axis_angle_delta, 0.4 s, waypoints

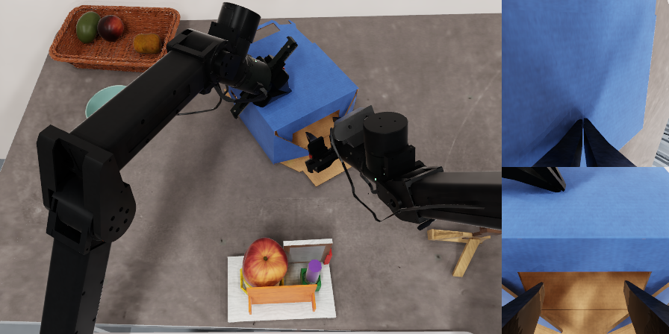R 437 -104 87, 77 46 -44, 51 -86 -1, 61. L 502 -35 133, 34 -59 -73, 33 -65 68, 0. Camera -1 1 710, 50 5 -87, 0 -100 -5

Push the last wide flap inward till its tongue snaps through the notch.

right position: 2.3 1.3 -0.6; rotation: -0.47 0.72 -0.52 1.1; gripper: 6.0
left position: -0.6 0.3 -1.5; rotation: 0.51 0.86 0.06 3.2
